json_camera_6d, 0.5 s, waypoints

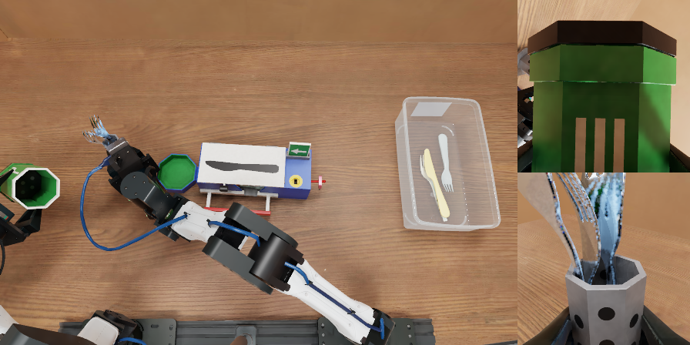R -325 -52 844, -61 -68 41, 79 -58 20, 37. L -441 31 685, 20 -67 71, -47 -70 -53, 72. Camera 861, -1 -35 -94
{"right": {"position": [-0.325, -0.052, 0.844], "rotation": [-0.103, -0.444, -0.890, 0.788, -0.583, 0.200], "gripper": 0.037}, "left": {"position": [-0.441, 0.031, 0.685], "rotation": [-0.858, 0.229, 0.460, -0.472, -0.702, -0.532], "gripper": 0.072}}

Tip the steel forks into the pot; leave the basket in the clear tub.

{"right": {"position": [-0.285, -0.011, 0.753], "rotation": [-0.025, -0.720, -0.694, 0.693, -0.513, 0.507], "gripper": 0.000}, "left": {"position": [-0.441, 0.031, 0.684], "rotation": [-0.860, 0.228, 0.457, -0.470, -0.703, -0.534], "gripper": 0.031}}
